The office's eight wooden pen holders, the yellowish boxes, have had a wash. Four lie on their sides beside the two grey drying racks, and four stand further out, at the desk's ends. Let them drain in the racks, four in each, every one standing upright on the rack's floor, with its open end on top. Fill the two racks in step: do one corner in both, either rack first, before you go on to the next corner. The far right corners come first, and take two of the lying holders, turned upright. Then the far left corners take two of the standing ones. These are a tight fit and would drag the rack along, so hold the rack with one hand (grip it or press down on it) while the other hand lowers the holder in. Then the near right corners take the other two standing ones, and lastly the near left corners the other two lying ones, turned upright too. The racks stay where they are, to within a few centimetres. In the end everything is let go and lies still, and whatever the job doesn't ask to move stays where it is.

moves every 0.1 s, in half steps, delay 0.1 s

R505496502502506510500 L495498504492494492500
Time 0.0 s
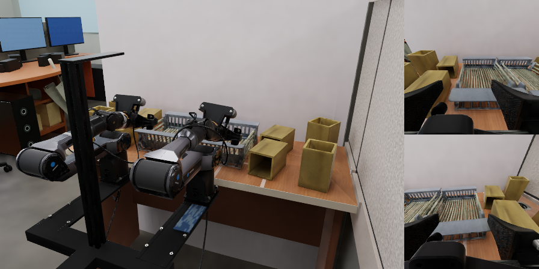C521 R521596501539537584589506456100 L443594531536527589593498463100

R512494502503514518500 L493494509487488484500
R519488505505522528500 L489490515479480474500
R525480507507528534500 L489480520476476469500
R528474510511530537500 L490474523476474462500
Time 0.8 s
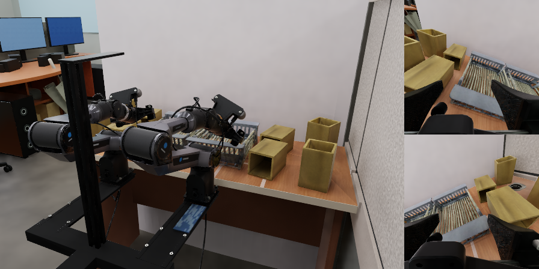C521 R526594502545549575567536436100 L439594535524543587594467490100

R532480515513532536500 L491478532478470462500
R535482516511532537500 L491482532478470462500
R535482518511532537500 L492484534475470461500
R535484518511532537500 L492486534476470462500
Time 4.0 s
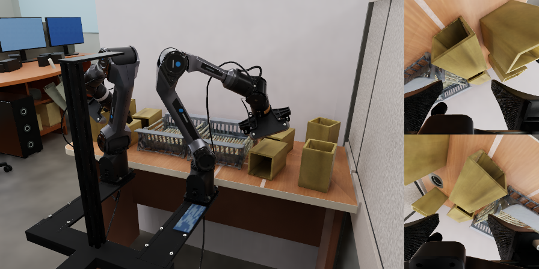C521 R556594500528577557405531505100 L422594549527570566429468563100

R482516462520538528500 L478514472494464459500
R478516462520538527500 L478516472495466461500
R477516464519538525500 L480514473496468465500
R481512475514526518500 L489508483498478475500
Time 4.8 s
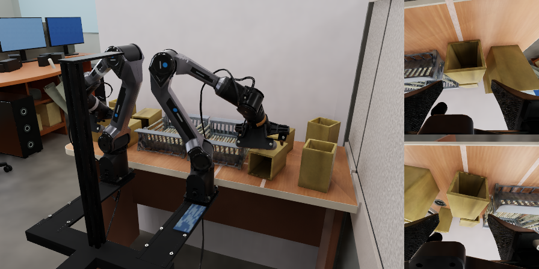C521 R553598489533575558410506543100 L414598542524567570408493538100

R485510491508516510500 L501500497502494488500
R485510491508516510500 L504498500503496490500
R487510488508516510500 L505496502503498492500
R488508492508512508500 L506496504501500493500
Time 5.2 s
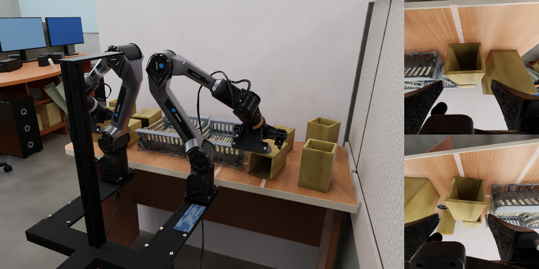C521 R552599487534574557413502549100 L414599541524566571407496536100

R490506497507508506500 L506496504501500493500
R492504501506504504500 L506496504501500493500
R494502502504502505500 L503496503
R494500502 L502496504
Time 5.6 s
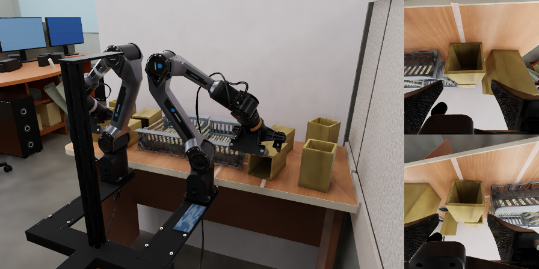C521 R551600486535574557415500553100 L414598541525566571407498536100

R494500502
R495500504
hold
hold
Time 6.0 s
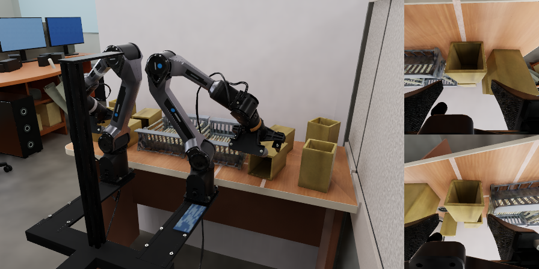C521 R551600487535574558415498553100 L414598541526565571406499535100

hold
L503516507
L509532516
L510546520
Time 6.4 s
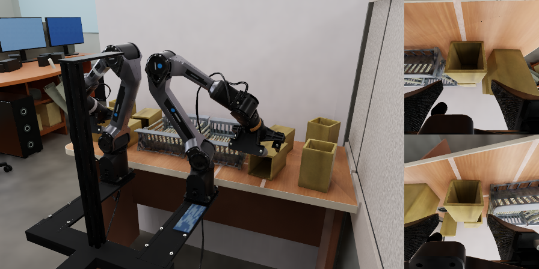C521 R551600487534574558415498553100 L415599542527565571406500535100

L508554520
L506556519
L506556519502498504500
L506550515
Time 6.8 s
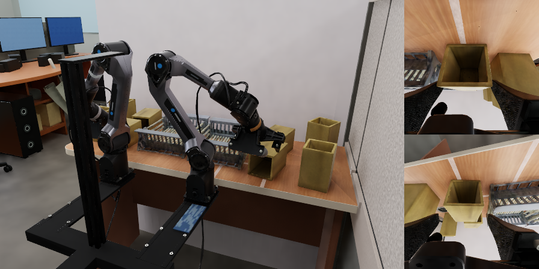C521 R551600487534574558415498553100 L416607546527564572406501535100

L507542512
L504526505
L504516500
L505510496497502503460
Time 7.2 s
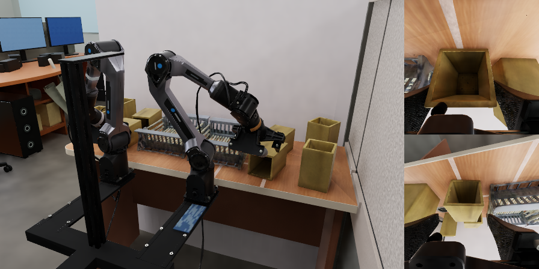C521 R551600487534574558415498553100 L416611549526563573406500534100

L504510494497502503460
L503510492496502502460
L504510494496502502460
L504508494496502502460
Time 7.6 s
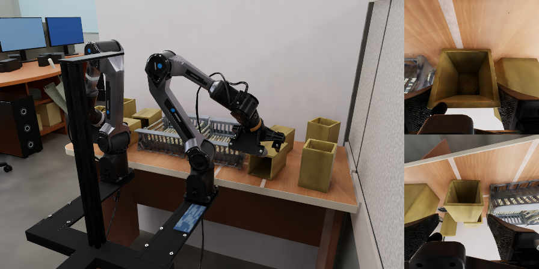C521 R551600487534574558415498553100 L417612549526563573406499534091

L502492495
L502474495
L500446496
L500422500
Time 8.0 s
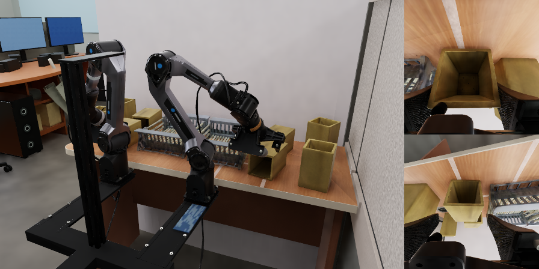C521 R551600487534574558415498553100 L417610547526566571406499535091

L503408507507508506490
L513406510510516509490
L516422508510518509490
L516436507509514507490
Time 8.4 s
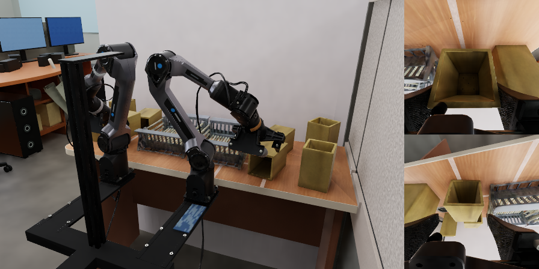C521 R551600487534574558415498553100 L417600548525566571408495538091

L510456504506510504490
L506468504505506502490
L504474505504504500490
L503476507506502500490
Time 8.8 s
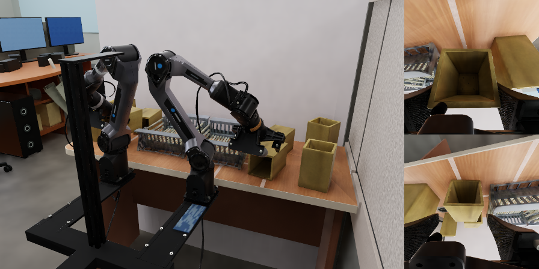C521 R551600487534574558415498553100 L418597547527567570410492542091

L503476507506502500490
L503476507506502500490
L502480506
L502488504
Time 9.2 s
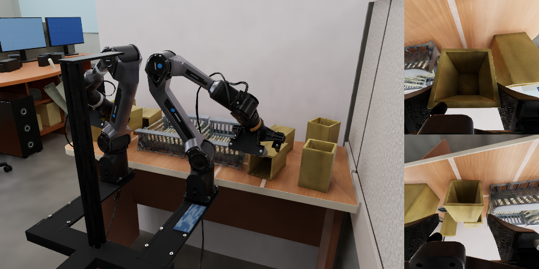C521 R551600487534574558415498553100 L418595548527566570410491543091

L501494502
L499496503
hold
hold
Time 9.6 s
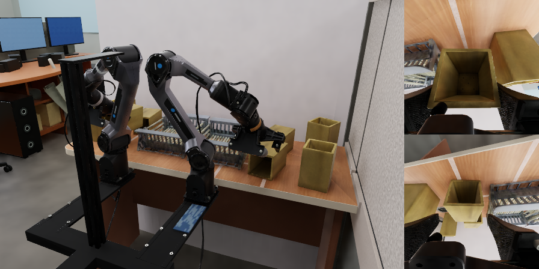C521 R551600487534574558415498553100 L418594548528565571410491543091

hold
hold
hold
L503488503501508508490
L506476504504516516490
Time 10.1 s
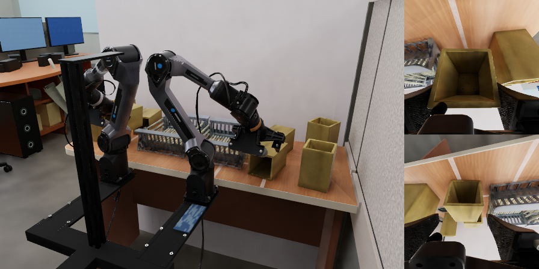C521 R551600487534574558415498553100 L418593548527565571410491543091

L515466509506526526490
L520464511506534530490
L523466514506538534490
L522468517506538536490
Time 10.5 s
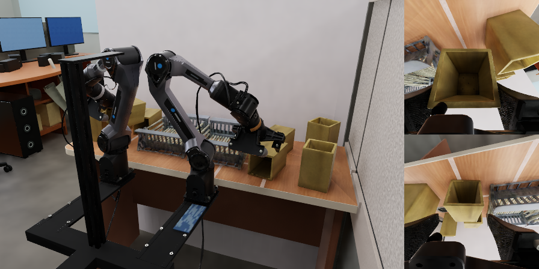C521 R551600487534574558415498553100 L420588550529565570418478554091

L521472519509538537490
L516476524509536537490
L511478526510536539490
L505482528510534541490
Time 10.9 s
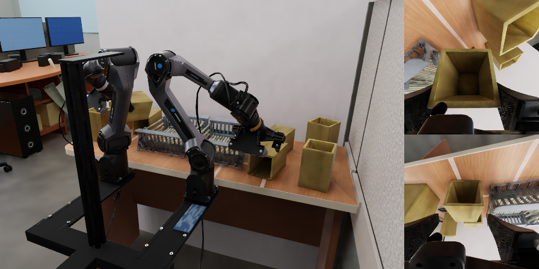C521 R551600487534574558415498553100 L426582553534567566440461570091

L503486527511532543490
L500490526511530543490
L501492523511530543490
L500492522511530543490
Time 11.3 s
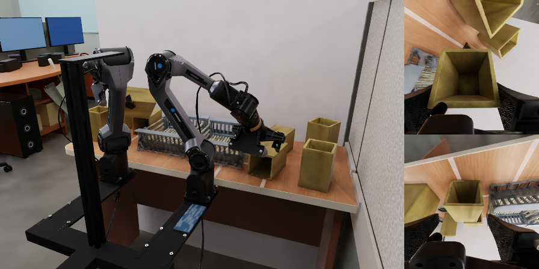C521 R551600487534574558415498553100 L428580556533569565461448576091

L501492517512530545490
L499492513512528545490
L500492511514528544490
L500490511515530546490
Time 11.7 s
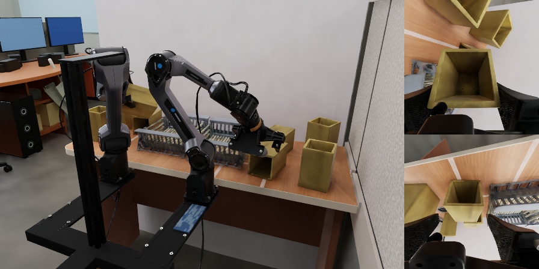C521 R551600487534574558415498553100 L431579557530573562490438578091

L503484512516530545490
L505482513516530545490
L510480513518532544490
L513478516520532544490
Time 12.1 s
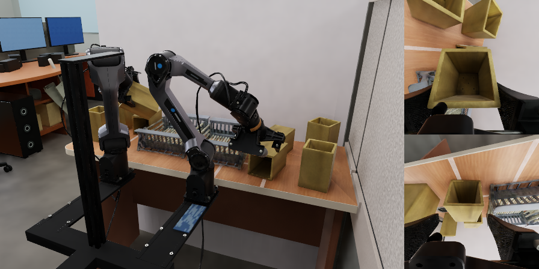C521 R551600487534574558415498553100 L433578557528575560514435574091

L520476518521534541490
L527474517522534538490
L536476513522536537490
L541476511522538537490
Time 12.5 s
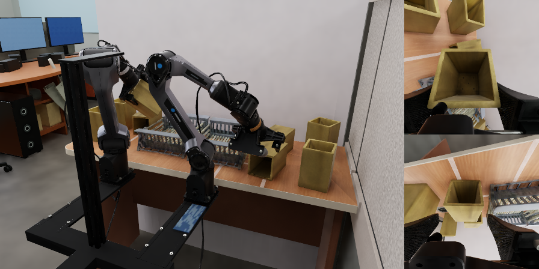C521 R551600487534574558415498553100 L440576558528575559543435562091

L547480509521540535490
L550482505522540532490
L552492505522540532490
L552500507522538532490
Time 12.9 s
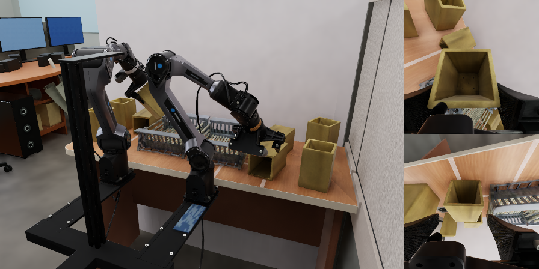C521 R551600487534574558415498553100 L448576556531577557563439548091

L548514513523538534490
L544530517521536535490
L540544523519536535490
L539550525520536537490
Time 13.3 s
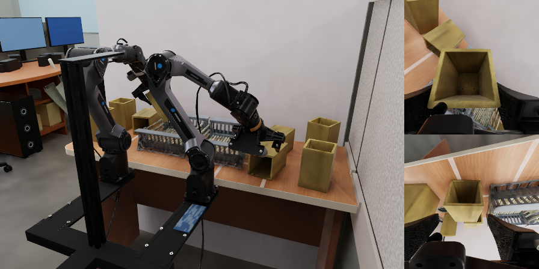C521 R551600487534574558415498553100 L456579555531578555581448528091

L539542527523536536490
L541532526525538535490
L546512527524538533490
L550498527524540533490
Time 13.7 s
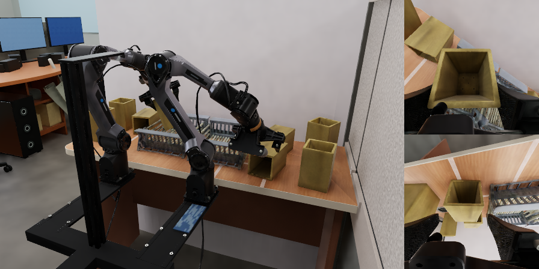C521 R551600487534574558415498553100 L463587557528580553594465504091

L553478530526540532490
L559462532528540532490
L553458530527534528490
L546462527523528523490
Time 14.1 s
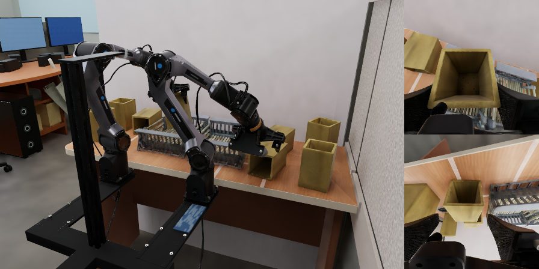C521 R551600487534574558415498553100 L471585560526580554597479485091

L538470523518522518490
L530474520517518515490
L525480518516516513490
L523482519515514511490
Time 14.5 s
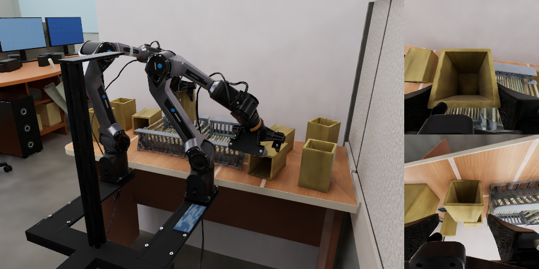C521 R551600487534574558415498553100 L476581561525579556596489473091

L523484519515514509490
L523484519515512509490
L522482517515512509490
L520482518514512507490
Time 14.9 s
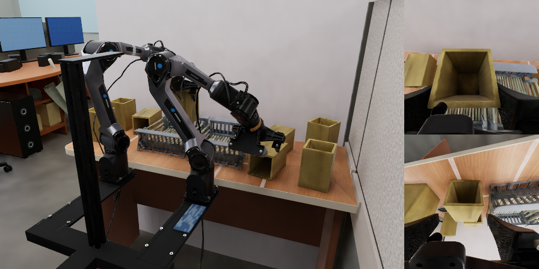C521 R551600487534574558415498553100 L479580562524579557595494469091

L515484515511510506490
L511488515510508504490
L508488514510506503490
L506490515510506503490
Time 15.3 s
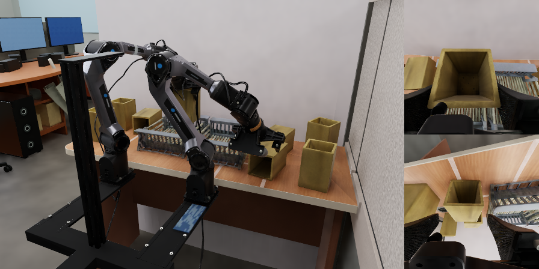C521 R551600487534574558415498553100 L480580562524579557594496467091

L506488515512506502490
L506488515512506502490
L507490512509506501490
L508492510506504500490
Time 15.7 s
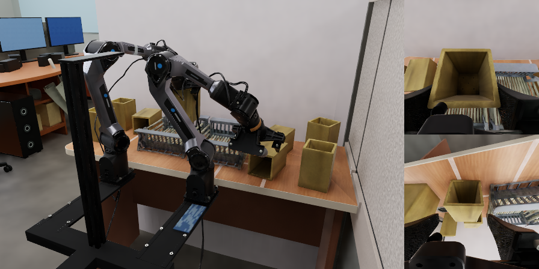C521 R551600487534574558415498553100 L480579563523578558594498466091

L506494504
L503496503
hold
hold
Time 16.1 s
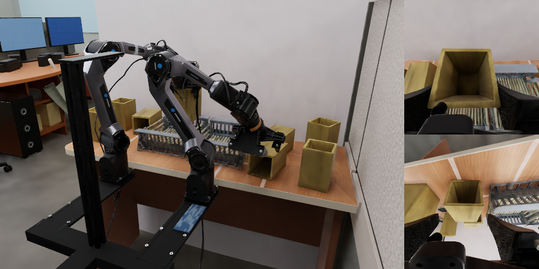C521 R551600487534574558415498553100 L481578564524577559593498464091

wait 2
L502524499
L502548499498500501490
L501568497
L500576494494498502490
L498554494
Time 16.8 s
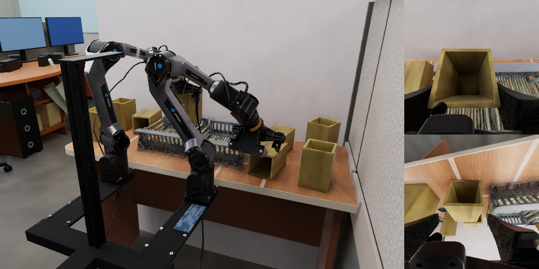C521 R551600487534574558415498553100 L482585565525576560593499463091

L502544495
L504540494
L504534494
L501534493
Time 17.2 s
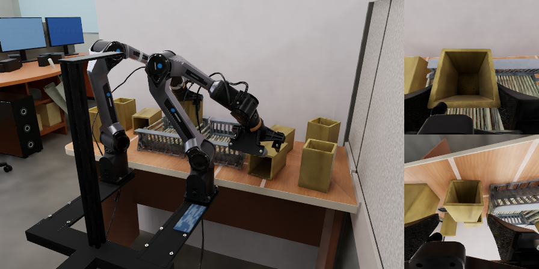C521 R551600487534574558415498553100 L483591564524577559593499463091

L501530493
L501530493
L500526494
L498526494
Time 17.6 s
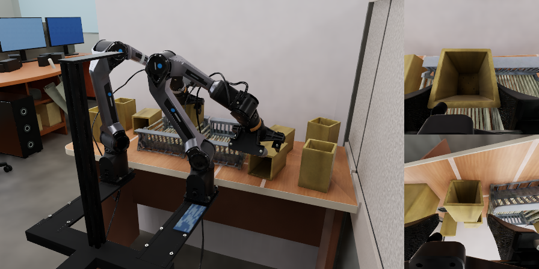C521 R551600487534574558415498553100 L484594564524577559593499463091

L496526495
L496528495
L496526495
L493520494
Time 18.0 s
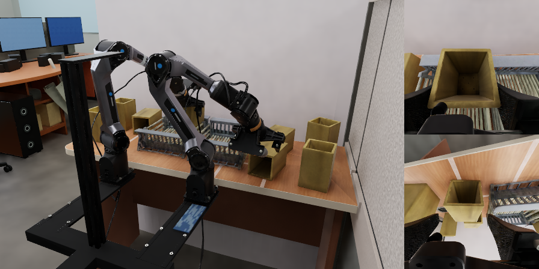C521 R551600487534574558415498553100 L484597564524577560593499463091

L493514494
L493510494
L493510494
L493510494
L494508496
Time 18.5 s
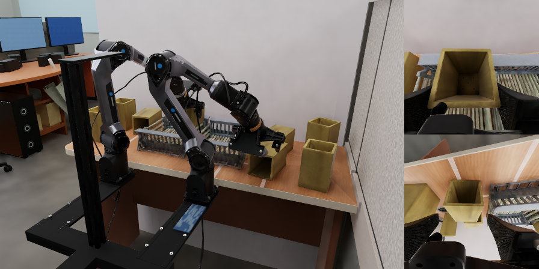C521 R551600487534574558415498553100 L484598564524577559593499464091

L496506495
L496506495
L497506497
L497506497
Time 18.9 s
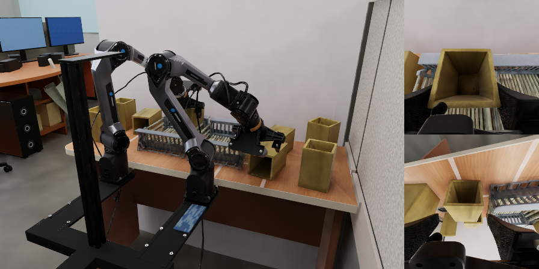C521 R551600487534574558415498553100 L484598564524577559593498464091

L497506497
L497504497
L497504497
L497504497
L497504499
L497504499
L497504499
L497504499
L497504499
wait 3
R505516507 L497502499498500501514
R510532513502502499500 L497502499498500501510
R513546516 L497478499498500501508
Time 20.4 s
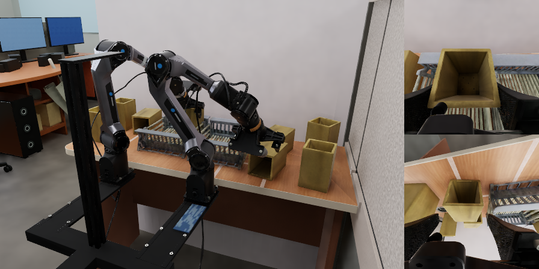C521 R550600488534573559415497553100 L484599564524577559593498464095

R515552515 L499448503
R513544512 L502418506
R510536509 L505398507
R507522506 L503392507
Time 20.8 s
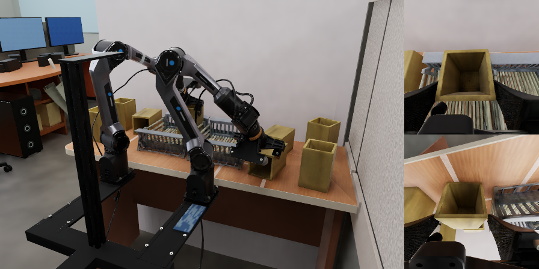C521 R553609490535573559416497554100 L483592563522579557593499464099

R503512503 L500392506
R502504499 L474408511499500498500
R500504500 L449424517497500499500
R499504498 L439442519496500500500
